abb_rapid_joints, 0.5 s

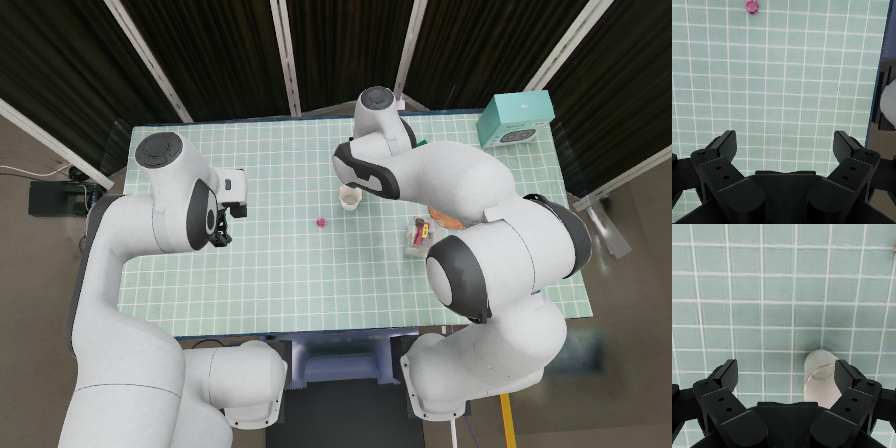R joints 7 15 10 -125 -4 139 64, 534 -86 128, 0 -1 -100, -100 -2 0, 85. L joints 1 -41 1 -153 -1 111 44, 329 256 307, -1 -3 -100, -100 -5 1, 85. Camera 52 20 1127, 30 -1 -95, -4 -100 0
T_ROB_R: MoveAbsJ [7.1,14.9,10.5,-124.8,-4.3,139.0,63.9], vmax, fine, tool0;
T_ROB_R: g_MoveTo 84.9;
T_ROB_L: MoveAbsJ [0.9,-40.8,1.1,-152.6,-1.0,111.3,44.0], vmax, fine, tool0;
T_ROB_L: g_MoveTo 85.0;

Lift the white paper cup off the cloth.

T_ROB_R: MoveAbsJ [9.7,11.5,11.8,-130.0,-3.9,140.9,67.7], vmax, fine, tool0;
